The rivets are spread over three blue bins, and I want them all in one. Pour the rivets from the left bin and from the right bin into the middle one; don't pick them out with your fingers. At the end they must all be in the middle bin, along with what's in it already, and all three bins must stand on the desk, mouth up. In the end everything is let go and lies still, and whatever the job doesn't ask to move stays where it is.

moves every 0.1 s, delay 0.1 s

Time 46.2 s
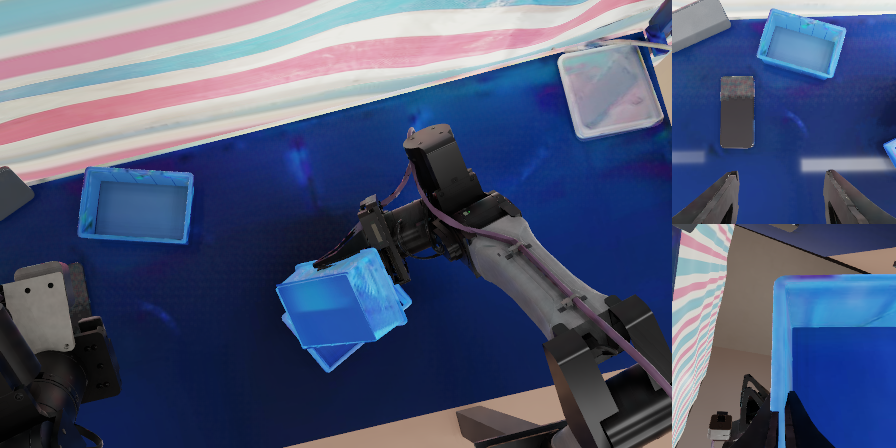C581 R492735281409517462541532415002 L431701260487588546597502523041

R488495484511497485499
R487489480515496482499
R487486479516497481499
R488490480516498479499
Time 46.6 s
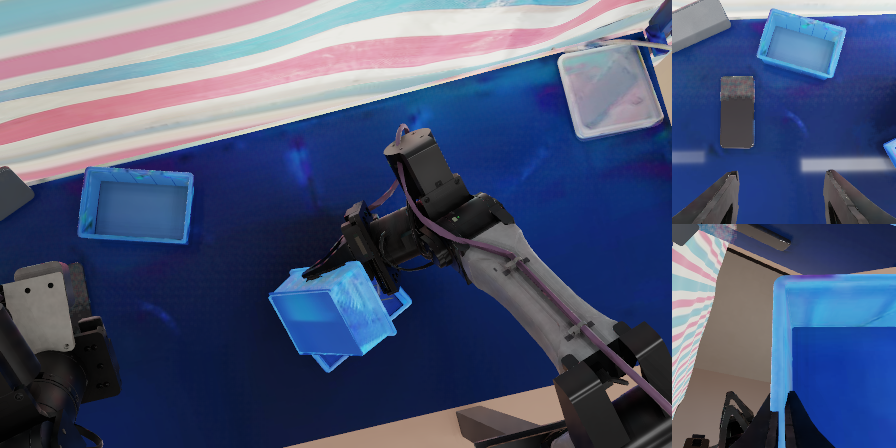C581 R488731277413533463548538421002 L431701260487588546597502523041

R489497479515499478499
R489500481515500477499
R489503482516501477499
R489503484517501477499
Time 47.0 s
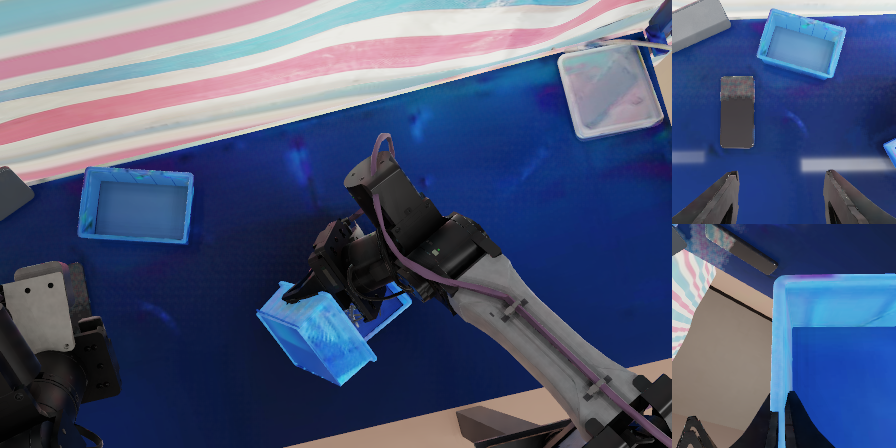C581 R483727270422555469558543430002 L431701260487588546597502523041

R494502489517501477499
R499501496518502477499
R509502506518503477499
R516505512518502477499
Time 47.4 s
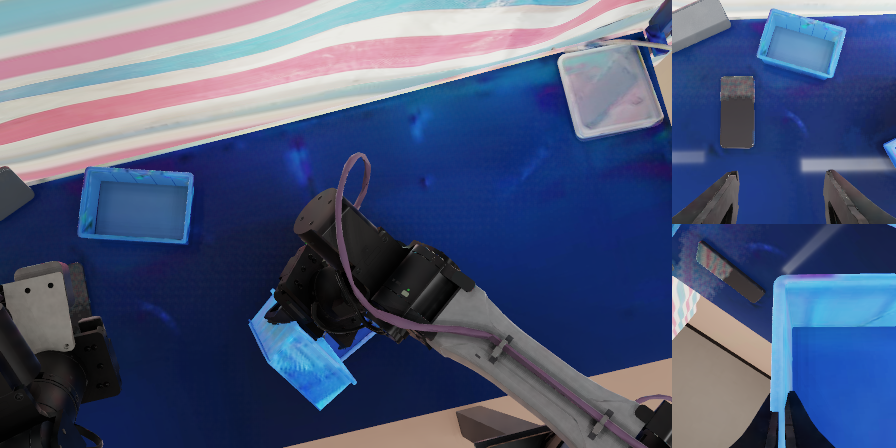C581 R479725265435573481567544440002 L431701260487588546597502523041

R524508519518501476499
R528511523518500476499
R533515528518499475499
R536519531517498475499
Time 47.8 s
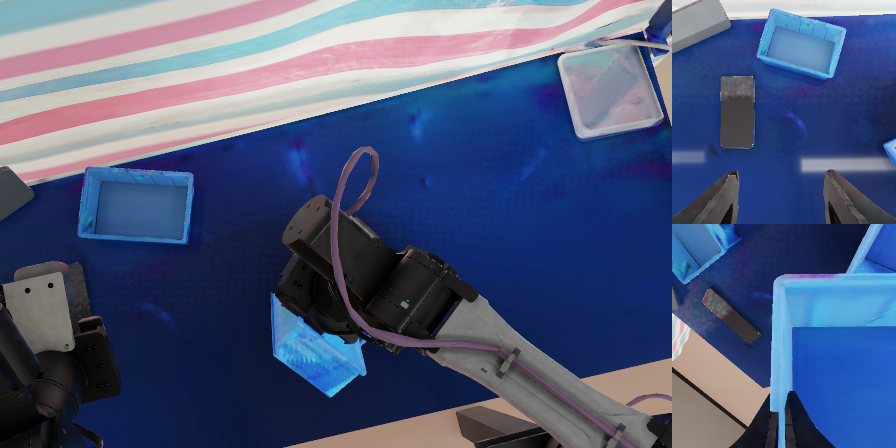C581 R484722271448585499573544448002 L431701260487588546597502523041

R529519525512498479499
R529518528511498481499
R530517530512498482499
R529516531512498483499
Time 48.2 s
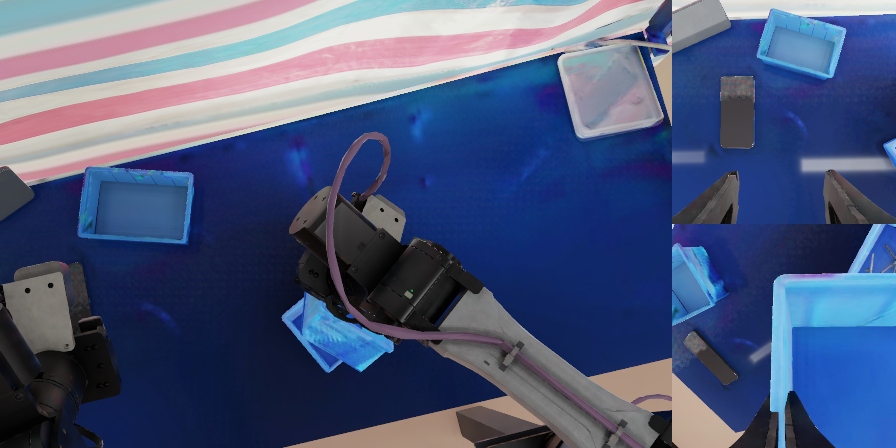C581 R492725278463592511581538455002 L431701260487588546597502523041

R531518532512498483499
R532521533511498483499
R535523534511498482499
R535525535512498482499
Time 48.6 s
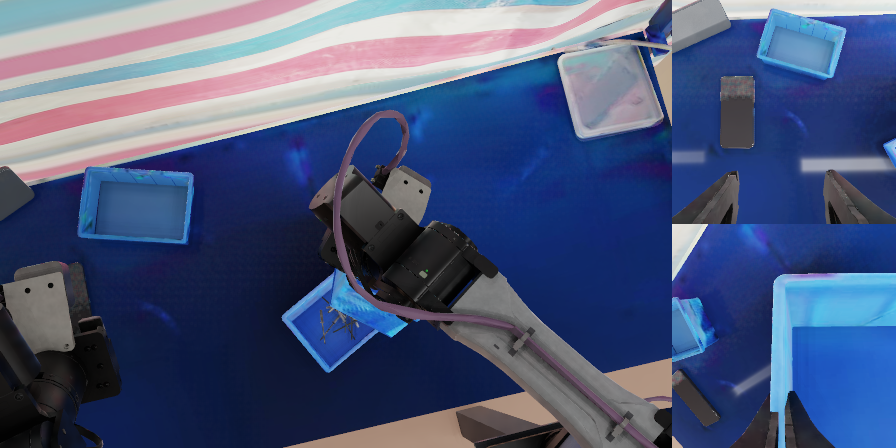C581 R501727287474594523585533460002 L431701260487588546597502523041

R533525536512498483499
R532524537512498483499
R523518528510498487499
R522519529510498487499
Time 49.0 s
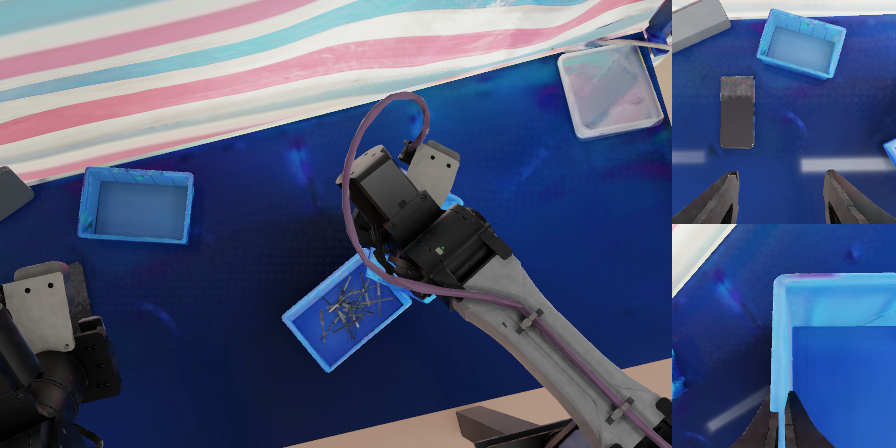C581 R512732297487593533590526464002 L431701260487588546597502523041

R524523530510497487499
R529525535511498486499
R523520528509499488499
R521519529510498488499
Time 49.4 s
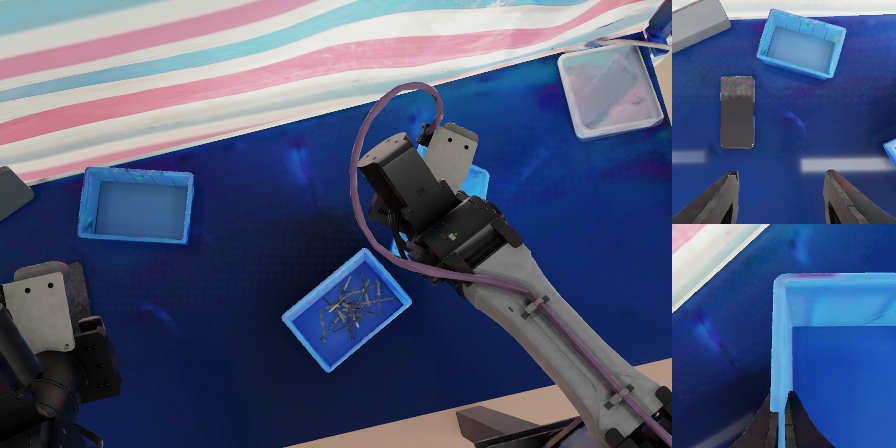C581 R518736304494591541592521467002 L431701260487588546597502523041

R521522531511498488499
R527528535511498486499
R522523529509500488499
R520522530510499488499
